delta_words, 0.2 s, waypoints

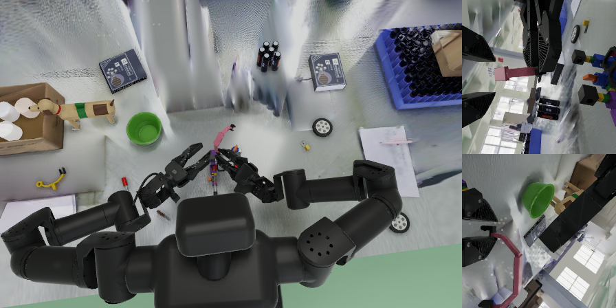R -44 1044 328, -73 21 65, 46 -55 70, 21. L -98 973 316, 68 18 71, -74 18 65, 42. Camera 1224, -1 96 30, 100 1 0

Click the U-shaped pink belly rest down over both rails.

R left 8 up 2 away 4 tipaway 2 ccw 1 close 21 L right 0 tipaway 0 close 1
